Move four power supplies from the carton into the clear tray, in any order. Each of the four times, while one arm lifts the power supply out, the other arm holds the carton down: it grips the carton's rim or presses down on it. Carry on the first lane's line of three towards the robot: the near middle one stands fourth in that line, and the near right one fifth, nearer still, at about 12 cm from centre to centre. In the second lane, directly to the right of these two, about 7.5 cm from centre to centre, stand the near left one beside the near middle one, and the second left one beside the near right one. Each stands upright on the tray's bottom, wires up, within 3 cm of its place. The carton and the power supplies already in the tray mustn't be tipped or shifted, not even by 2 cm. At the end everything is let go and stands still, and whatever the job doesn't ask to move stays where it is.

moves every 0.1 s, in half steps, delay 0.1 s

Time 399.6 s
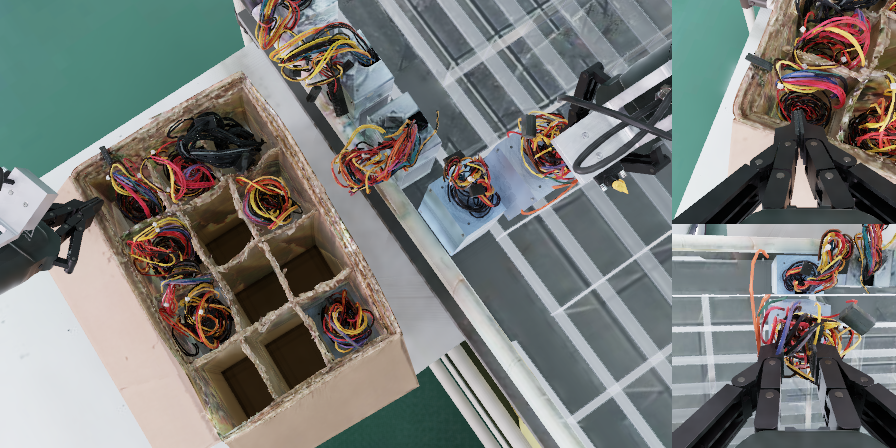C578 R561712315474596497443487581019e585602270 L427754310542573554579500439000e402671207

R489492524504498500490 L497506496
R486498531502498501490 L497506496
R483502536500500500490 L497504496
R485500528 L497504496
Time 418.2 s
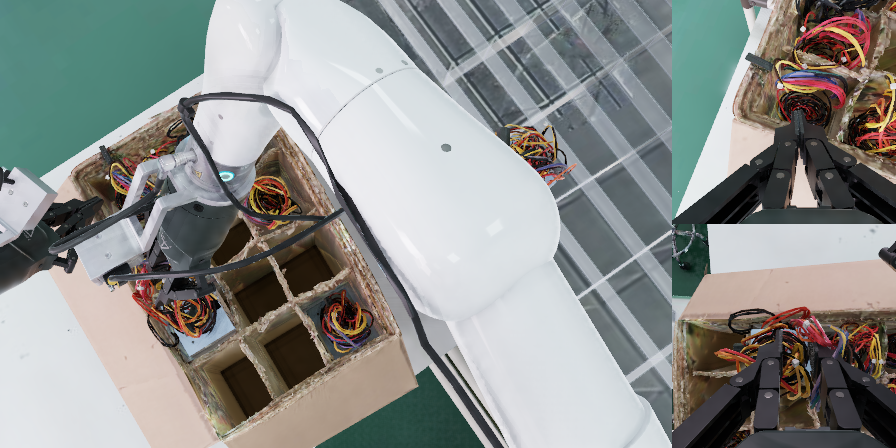C578 R451724279463587468449510586021e521624276 L427754310541573554579500439000e402671207

R488414497502498505490 L498506495
R492416494502498505490 L498506495
R494416490501500507490 L499504497
R497416488503500508490e519442483 L499504497
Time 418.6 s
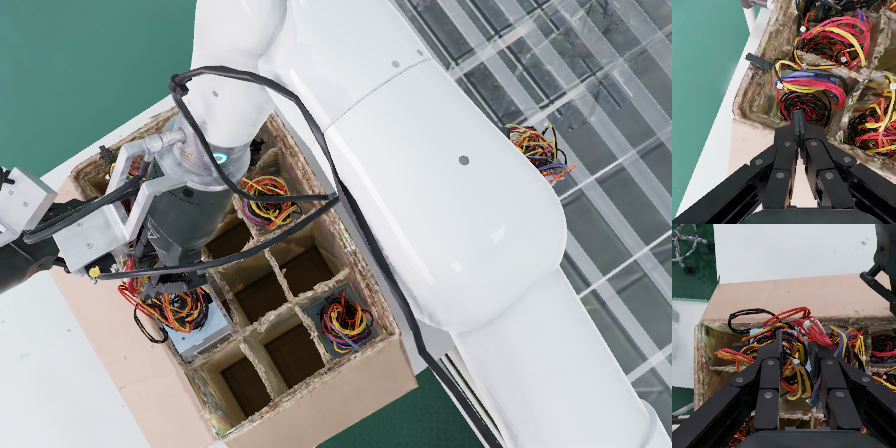C578 R451709279462587469449508586021e522618273 L427754310541573554579500439000e402671207

R500414487504500506490 L498504495
R500416487504500506490e521444479 L498504495
R501420483504498506490 L499504497
R504420482506498507490 L499504497
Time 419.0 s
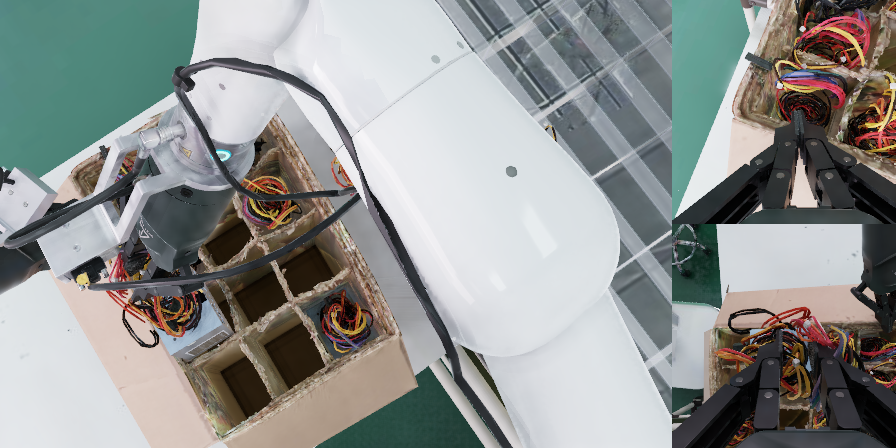C578 R452694276459587472449504586021e526606269 L427754310541574554579500439000e402671207

R511420481506500507490 L499504497
R514422480506500507490 L499504497
R533438487506500505490 L497504496
R551454491505502503490 L497504496
